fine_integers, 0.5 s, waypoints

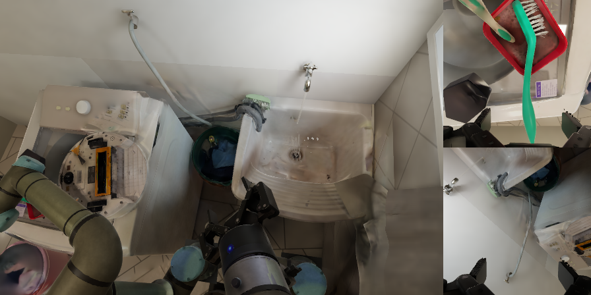R 168 19 915, 68 35 -64, -65 68 -32, 88. L 145 925 532, 11 43 -90, -99 16 -5, 87. Camera 85 -52 1413, 34 18 -92, 13 -98 -14
16795,1872,91534,-9945,20334,202,8754,14511,92453,53188,-17925,20719,3628,8692

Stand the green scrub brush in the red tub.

16777,1892,91542,-9940,20285,169,8760,14521,92468,54488,-17931,20717,3551,8735
